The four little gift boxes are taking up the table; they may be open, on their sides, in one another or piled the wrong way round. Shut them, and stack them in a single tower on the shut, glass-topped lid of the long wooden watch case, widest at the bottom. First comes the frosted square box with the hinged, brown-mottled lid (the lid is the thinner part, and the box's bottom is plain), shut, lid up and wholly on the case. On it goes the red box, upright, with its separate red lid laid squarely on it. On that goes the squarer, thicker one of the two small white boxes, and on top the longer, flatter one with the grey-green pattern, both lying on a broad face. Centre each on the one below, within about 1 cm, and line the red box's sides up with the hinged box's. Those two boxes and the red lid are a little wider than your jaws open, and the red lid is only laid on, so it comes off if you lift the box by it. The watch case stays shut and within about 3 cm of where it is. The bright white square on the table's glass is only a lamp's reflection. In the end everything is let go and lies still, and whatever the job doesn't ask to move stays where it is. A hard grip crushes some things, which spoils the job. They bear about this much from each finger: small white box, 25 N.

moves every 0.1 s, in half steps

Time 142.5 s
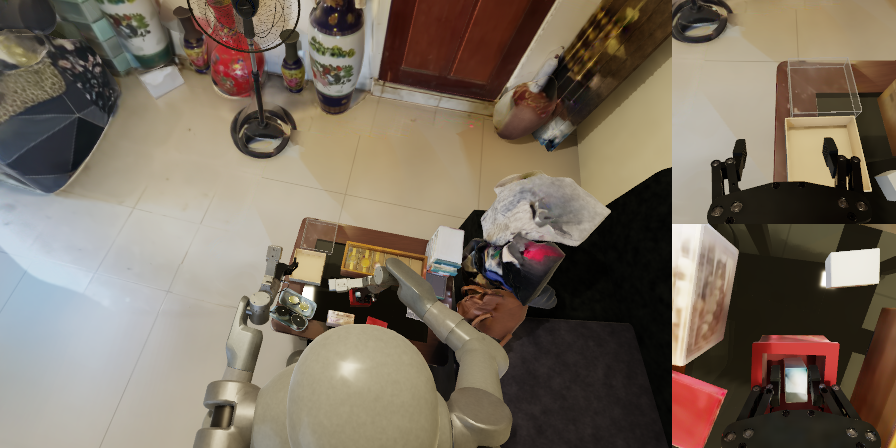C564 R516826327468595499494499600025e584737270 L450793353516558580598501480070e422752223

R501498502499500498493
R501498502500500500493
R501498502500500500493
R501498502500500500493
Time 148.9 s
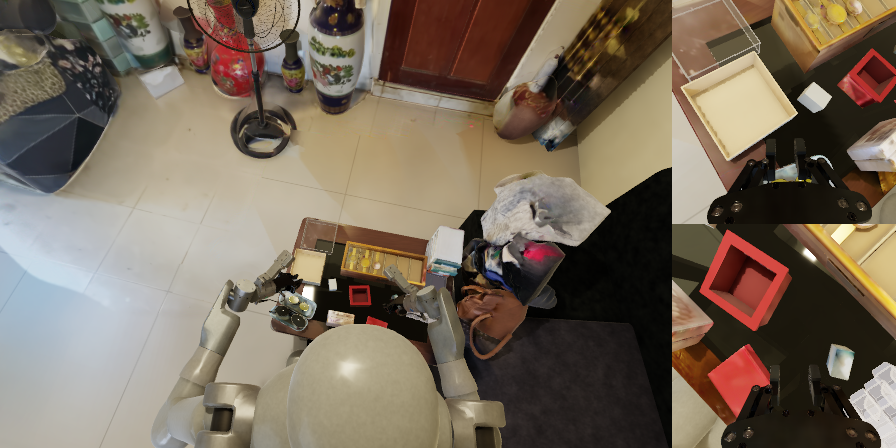C564 R542816316465592518580520557026e581752228 L463801335557573538568483429017e398741237

R475492484496478514493 L518512474487532499500
R474494482494480514493 L517512472487532499500
R475494484494480514495 L519510474487534499500
R474494482496478516500 L517512472485532500500
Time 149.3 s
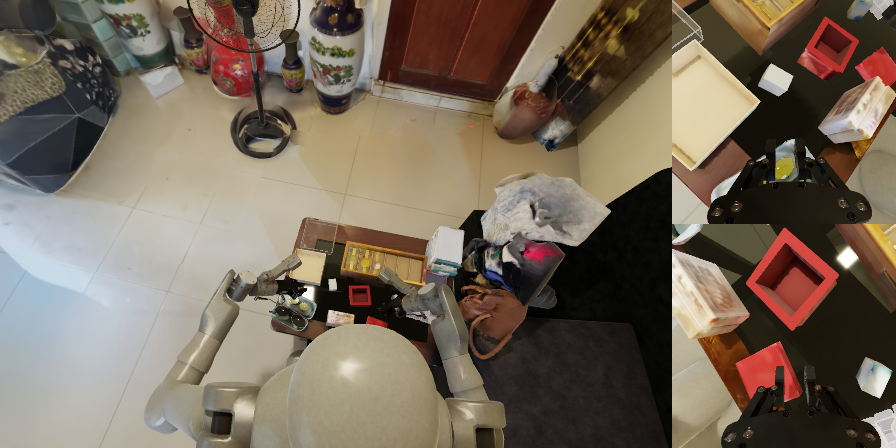C564 R536815312452587508567531568018e585750231 L468803327565574515549474417017e396737246

R474494482496478516500 L518510476487532499500
R474496482494480514500e535482529 L518512474487532499500
R473494485494480514500e540478536 L519512474487532498500
R481498485495478512500 L522510475487532498500
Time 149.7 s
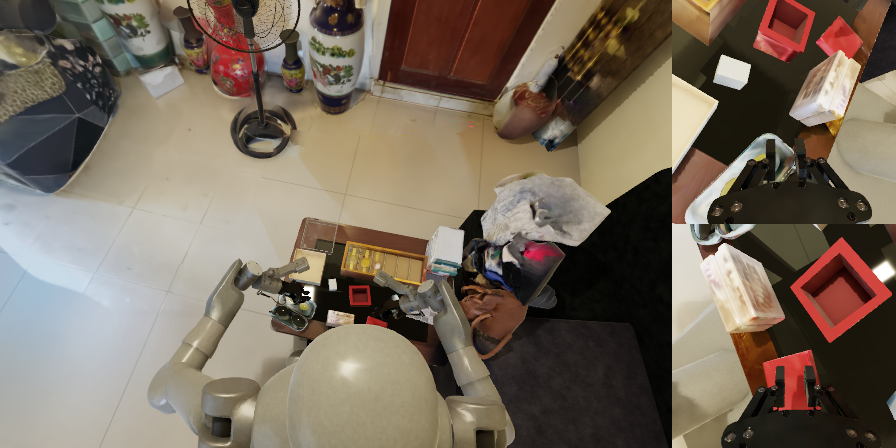C564 R529813308441581496551541576018e590747236 L472806320567574491527464411017e397736257

R477496484496478514500 L522512475487532498500
R475494484496480514500 L524510474487532498500e521484565
R473494485494480514500e520482540 L523512472487532499500e521480567
R483496492496488509500e525480535 L509506489494520502500
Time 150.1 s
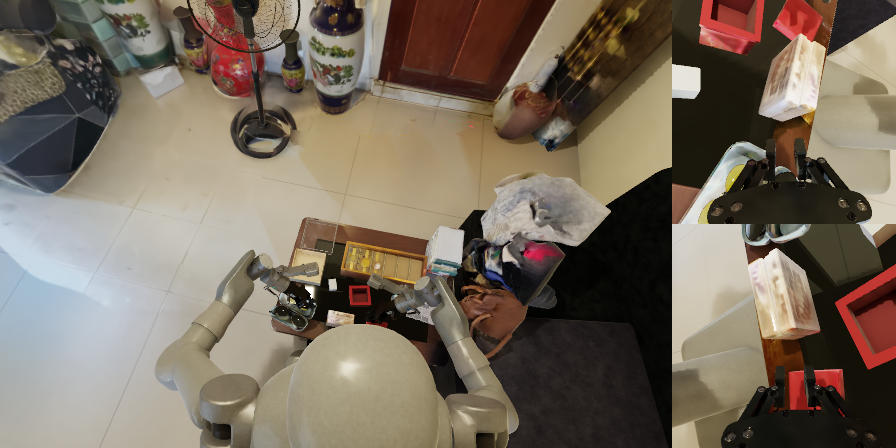C564 R523812304434573484534549580018e592745242 L476808314564571470507455411017e402734268

R496502495499488502500 L512504490494516500500
R487498491498486507500 L512506482491520498500
R483496490496488509500 L516508483491520498500e523484545
R489496497497494505500e515482525 L509504493496512499500e509478537
